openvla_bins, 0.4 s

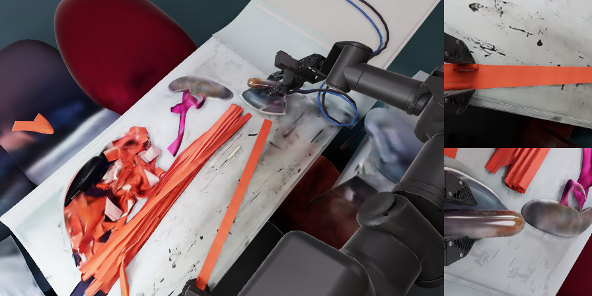R 181 -243 991, -53 8 84, 16 -97 19, 39. L -70 437 796, 21 -11 97, 91 39 -15, 36. Camera 917, 0 -37 -93

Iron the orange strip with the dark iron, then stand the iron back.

128 127 128 128 128 128 0 128 128 128 128 128 128 55
